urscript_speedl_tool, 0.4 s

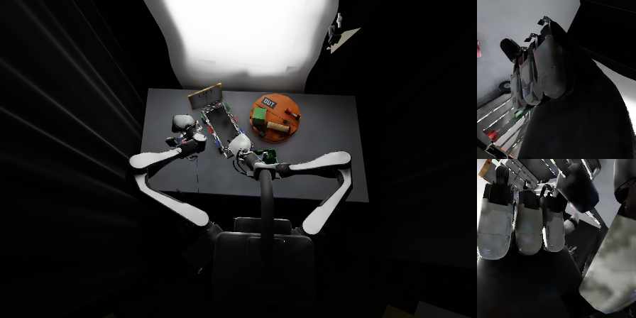R 34 1084 387, -18 98 1, 48 9 -87, 43, tips 30 109 76, 33 41 82, 25 75 10, 40 75 -2, 55 74 -17. L -256 1119 493, 16 98 11, -45 -3 89, 52, tips 33 -113 72, 34 -35 75, 16 -73 11, 30 -72 -4, 44 -72 -18. Camera 1192, 1 95 31, 100 -2 0

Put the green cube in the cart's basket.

speedl(in_tool([0.004, 0.004, 0.003, 0.00, 0.02, 0.01]), a=5) # right
rq_move(106) # right
set_thumb([-0.001, 0.006, 0.001]) # right
set_index([0.000, -0.005, 0.001]) # right
set_middle([0.000, 0.000, 0.000]) # right
set_ring([0.000, 0.000, 0.000]) # right
set_little([0.000, 0.000, 0.000]) # right
speedl(in_tool([0.000, 0.000, 0.000, 0.00, 0.00, 0.00]), a=5) # left
rq_move(99) # left
set_thumb([0.000, 0.000, 0.000]) # left
set_index([0.000, 0.000, 0.000]) # left
set_middle([0.000, 0.000, 0.000]) # left
set_ring([0.000, 0.000, 0.000]) # left
set_little([0.000, 0.000, 0.000]) # left
